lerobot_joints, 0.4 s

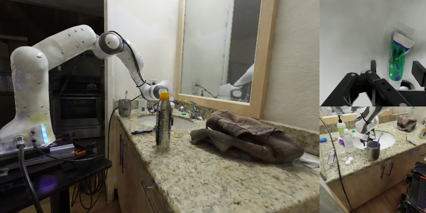R joints -14 55 -5 -84 -3 138 72, 664 -240 -101, -6 -9 -99, 100 2 -6, 59. Camera -213 -811 219, 80 58 -14, 59 -80 4
{"j1.pos": -14.4, "j2.pos": 54.9, "j3.pos": -4.9, "j4.pos": -83.7, "j5.pos": -3.0, "j6.pos": 137.5, "j7.pos": 72.0, "grip.pos": 67}

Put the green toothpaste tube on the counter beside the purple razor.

{"j1.pos": -14.9, "j2.pos": 58.9, "j3.pos": -4.5, "j4.pos": -79.4, "j5.pos": -3.1, "j6.pos": 137.4, "j7.pos": 69.8, "grip.pos": 68}
